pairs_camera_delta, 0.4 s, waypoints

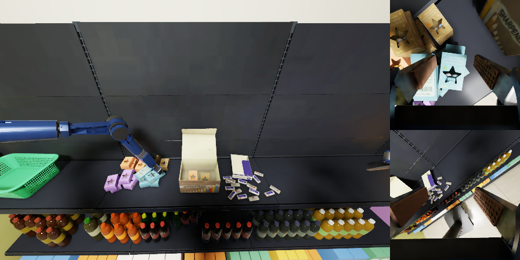R 508 125 353, 1 41 91, 79 56 -26, 75. L -217 223 745, 21 65 73, 80 32 -51, 64. Base. Camera 668, 0 -85 -53

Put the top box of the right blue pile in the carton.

R: position x=+0 y=+0 z=+0 rotation rx=+0.0 ry=+0.0 rz=+0.1 | L: position x=+3 y=+20 z=+15 rotation rx=+0.2 ry=+0.3 rz=-0.1 grip=+1 | base forward=+0 left=+0 turn_left=+0.0
